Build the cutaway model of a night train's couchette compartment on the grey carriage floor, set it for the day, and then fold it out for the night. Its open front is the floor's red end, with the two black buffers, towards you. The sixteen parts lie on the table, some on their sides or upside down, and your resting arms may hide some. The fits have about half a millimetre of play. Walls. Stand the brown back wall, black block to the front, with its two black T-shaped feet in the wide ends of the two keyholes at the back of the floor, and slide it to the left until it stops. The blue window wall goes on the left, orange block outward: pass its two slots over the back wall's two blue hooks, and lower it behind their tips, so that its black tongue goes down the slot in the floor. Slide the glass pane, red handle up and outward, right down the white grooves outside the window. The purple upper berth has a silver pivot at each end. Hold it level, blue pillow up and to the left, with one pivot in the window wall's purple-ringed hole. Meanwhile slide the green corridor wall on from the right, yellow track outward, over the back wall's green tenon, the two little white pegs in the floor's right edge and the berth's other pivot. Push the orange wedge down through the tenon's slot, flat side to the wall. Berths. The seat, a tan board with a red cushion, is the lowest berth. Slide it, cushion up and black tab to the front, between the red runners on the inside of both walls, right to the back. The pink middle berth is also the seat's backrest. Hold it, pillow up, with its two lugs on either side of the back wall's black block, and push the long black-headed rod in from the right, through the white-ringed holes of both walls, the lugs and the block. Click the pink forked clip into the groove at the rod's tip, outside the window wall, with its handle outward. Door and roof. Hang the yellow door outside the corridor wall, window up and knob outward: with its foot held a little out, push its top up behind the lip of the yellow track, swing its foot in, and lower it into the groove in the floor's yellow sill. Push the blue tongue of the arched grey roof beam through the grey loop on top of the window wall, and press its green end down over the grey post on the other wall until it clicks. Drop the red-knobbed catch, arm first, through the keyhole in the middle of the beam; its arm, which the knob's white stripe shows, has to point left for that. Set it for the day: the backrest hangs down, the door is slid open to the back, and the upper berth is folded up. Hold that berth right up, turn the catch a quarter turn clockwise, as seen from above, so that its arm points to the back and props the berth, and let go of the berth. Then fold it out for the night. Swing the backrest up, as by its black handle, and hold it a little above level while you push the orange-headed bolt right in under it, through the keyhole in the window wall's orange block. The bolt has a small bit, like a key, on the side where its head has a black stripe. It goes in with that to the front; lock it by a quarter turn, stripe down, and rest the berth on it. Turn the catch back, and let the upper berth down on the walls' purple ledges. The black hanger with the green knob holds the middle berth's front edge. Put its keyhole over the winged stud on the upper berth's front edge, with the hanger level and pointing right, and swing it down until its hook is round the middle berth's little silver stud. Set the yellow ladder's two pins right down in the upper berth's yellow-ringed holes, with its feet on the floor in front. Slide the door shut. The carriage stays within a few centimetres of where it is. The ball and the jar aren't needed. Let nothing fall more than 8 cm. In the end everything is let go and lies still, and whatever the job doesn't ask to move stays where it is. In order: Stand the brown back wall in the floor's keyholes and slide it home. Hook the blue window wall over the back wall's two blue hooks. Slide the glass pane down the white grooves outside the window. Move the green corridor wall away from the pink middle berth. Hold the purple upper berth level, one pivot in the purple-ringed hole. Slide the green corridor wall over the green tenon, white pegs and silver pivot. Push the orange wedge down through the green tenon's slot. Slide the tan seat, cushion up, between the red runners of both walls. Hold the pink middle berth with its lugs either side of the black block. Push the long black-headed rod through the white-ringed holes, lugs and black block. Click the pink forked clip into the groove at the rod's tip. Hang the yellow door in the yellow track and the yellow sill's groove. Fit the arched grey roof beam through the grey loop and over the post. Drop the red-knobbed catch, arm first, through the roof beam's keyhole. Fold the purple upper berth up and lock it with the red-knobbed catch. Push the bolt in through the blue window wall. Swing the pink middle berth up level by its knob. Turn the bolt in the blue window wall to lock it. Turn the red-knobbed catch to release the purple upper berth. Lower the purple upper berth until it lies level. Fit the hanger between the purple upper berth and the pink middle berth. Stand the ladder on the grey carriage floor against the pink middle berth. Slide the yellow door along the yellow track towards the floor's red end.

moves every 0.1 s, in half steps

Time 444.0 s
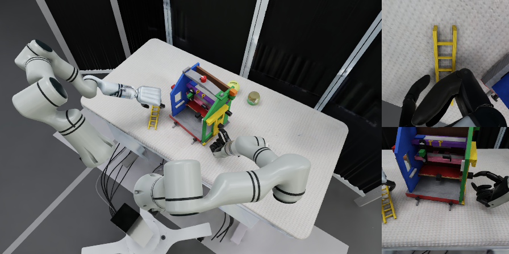C556 R530723395499500600500600500030e558637305 L455729432500600496600500491051e371635414

hold
hold
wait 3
L500514500
L500526500
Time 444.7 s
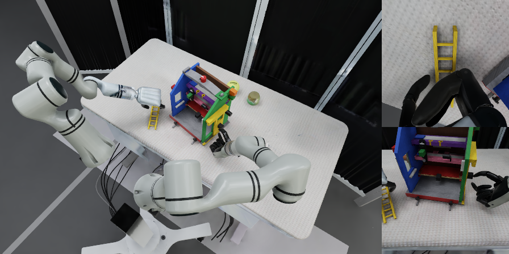C556 R530723395499500600500600500030e558637305 L455731433500600496600500492051e371636414

L500528498
L502514498
L502510498
L500512500
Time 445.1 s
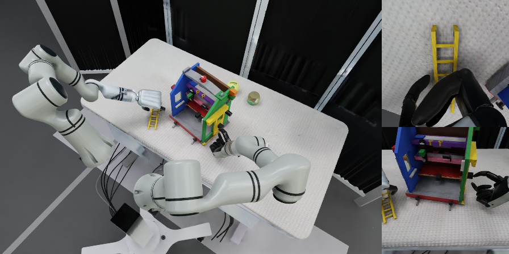C556 R530723395499500600500600500030e558637305 L455735432500600496600500492051e372639414

L500516500
L500514500
L502514498
L502512498
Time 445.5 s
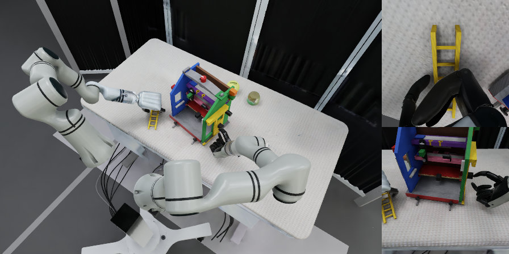C556 R530723395499500600500600500030e558637305 L455738432500600496600500492051e373642414

L502506498
hold
L502500500500498502460
L502500500500498502460
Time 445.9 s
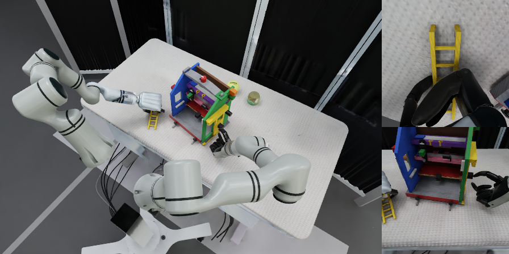C556 R530723395499500600500600500030e558637305 L455738432499600496600500492036e373642413

L502498500500500500469
L500498500500500500469
L500500502500500500469
hold
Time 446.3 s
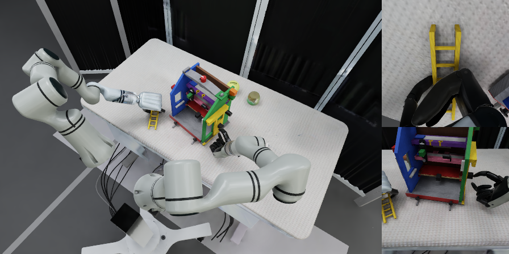C556 R530723395499500600500600500030e558637305 L455738432500600496600500492036e373642413

hold
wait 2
L500490500
L500480500
L502460498504502498490
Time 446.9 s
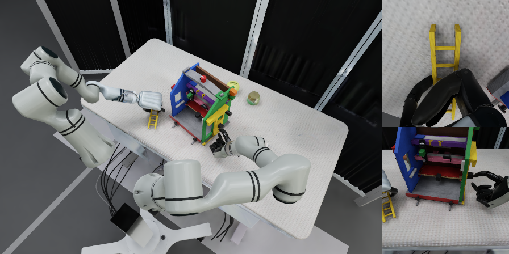C556 R530723395499500600500600500030e558637305 L456734432500600497600500491036e371640413

L500446496506502497490
L506438484513506491490
L508438477521510490490
L514438465525514486490
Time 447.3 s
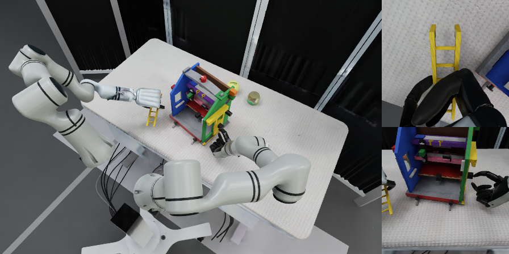C556 R530723395499500600500600500030e558637305 L457723428505599509599496484036e365637410

L516438463528514483490
L516440461528514483490
L518440462528516483490
L518438460528516483490
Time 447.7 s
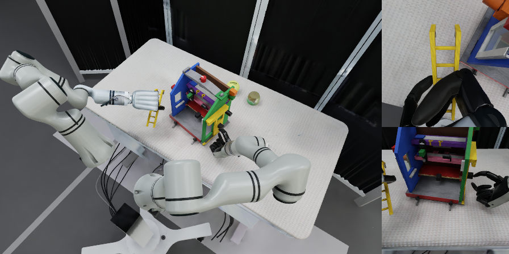C556 R530723395499500600500600500030e558637305 L460711420519594529595490471036e358638404

L518438460528516483490
L522442462528516483490
L528446465530516483490
L543458470530518485490
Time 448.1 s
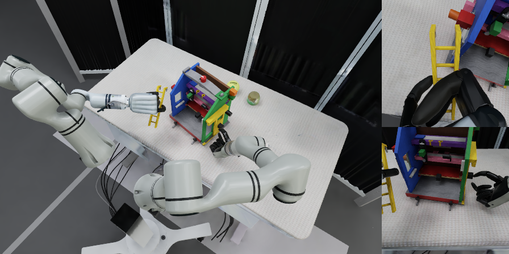C556 R530723395499500600500600500030e558637305 L467699412535581547589488455036e357641401

L557466474530520485490
L566472481530520485490
L568478481529520487490
L545486488517512492490
